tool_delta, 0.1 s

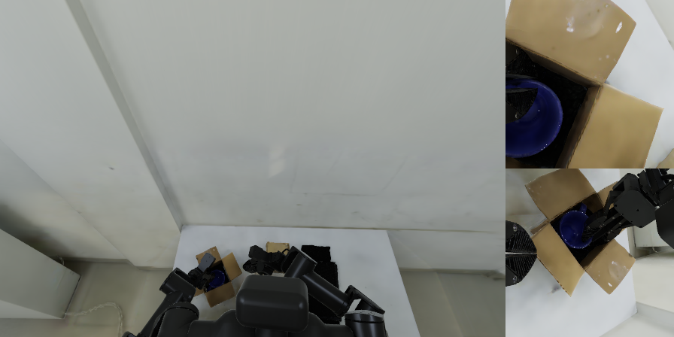R -30 1205 391, -65 74 15, 21 -1 98, 0. L -209 1318 392, 24 89 40, 79 6 -61, 10. Camera 1388, 0 78 63, 100 0 0

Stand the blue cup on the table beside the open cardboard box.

R500500500500500500500 L503500492500500499490
